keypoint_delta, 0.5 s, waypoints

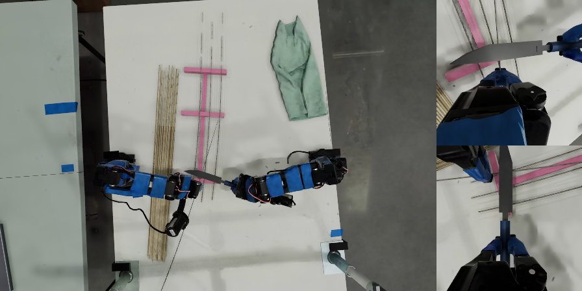R 63 724 -75, -33 94 -6, 31 17 94, 15. L -42 731 -85, 39 92 -7, 87 -39 -31, 2. Camera 809, 1 100 6, 100 -1 0

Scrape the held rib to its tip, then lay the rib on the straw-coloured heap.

R520503567507507534501499506 L502497502496502501504499498
